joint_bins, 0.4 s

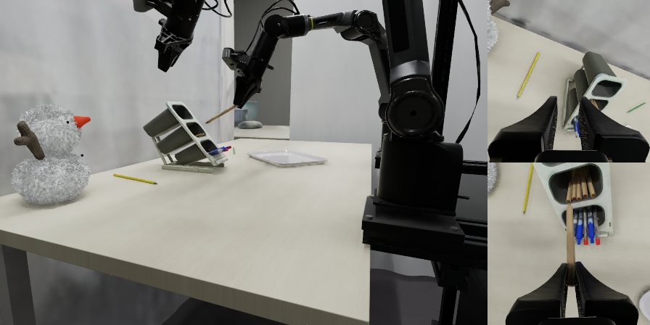R joints 31 113 -99 7 55 27, 402 -7 196, 32 33 -89, 7 -94 -32, 8. L joints -7 105 -94 -17 45 -16, 490 187 281, 62 -29 -73, 13 -88 46, 24. Camera 43 771 181, 40 -90 -18, -91 -40 0

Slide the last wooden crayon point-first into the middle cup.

128 132 122 121 131 142 0 128 128 128 128 128 128 60
